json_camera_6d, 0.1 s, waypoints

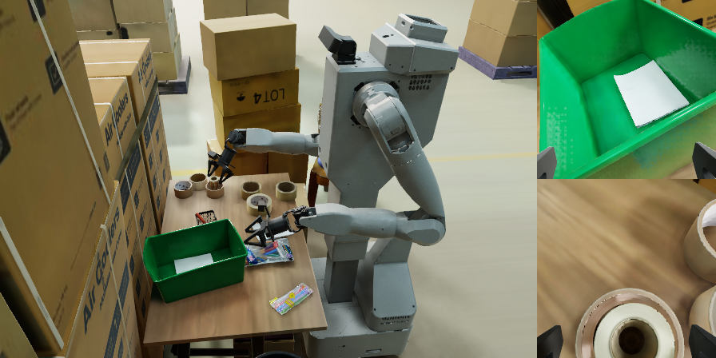R -250 -4 1900, -48 87 -3, -73 -38 57, 79. L -74 204 1460, -93 34 12, 2 -30 95, 89. Camera 1161, 0 -83 -56
{"right": {"position": [-0.250, -0.004, 1.900], "rotation": [-0.490, -0.299, -0.819, -0.725, -0.381, 0.573], "gripper": 0.079}, "left": {"position": [-0.074, 0.204, 1.460], "rotation": [-0.358, -0.893, -0.273, 0.016, -0.298, 0.954], "gripper": 0.089}}

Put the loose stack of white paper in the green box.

{"right": {"position": [-0.242, -0.054, 1.884], "rotation": [-0.492, -0.302, -0.816, -0.717, -0.391, 0.577], "gripper": 0.080}, "left": {"position": [-0.074, 0.204, 1.461], "rotation": [-0.358, -0.892, -0.275, 0.016, -0.300, 0.954], "gripper": 0.089}}
